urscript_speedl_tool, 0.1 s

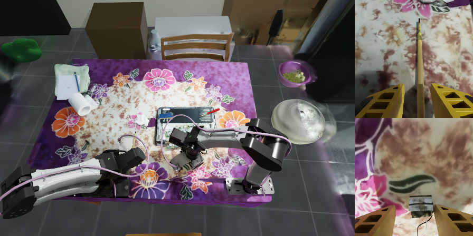R 52 877 269, -5 100 -6, -56 2 83, 45. L -226 860 307, -2 76 65, 100 3 0, 31. Camera 896, -1 87 49, 100 1 0

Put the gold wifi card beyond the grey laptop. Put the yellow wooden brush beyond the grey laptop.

speedl(in_tool([-0.005, -0.007, 0.009, 0.05, 0.02, -0.02]), a=5) # right
rq_move(136) # right
speedl(in_tool([-0.013, -0.003, 0.016, 0.00, 0.00, 0.00]), a=5) # left
rq_move(175) # left
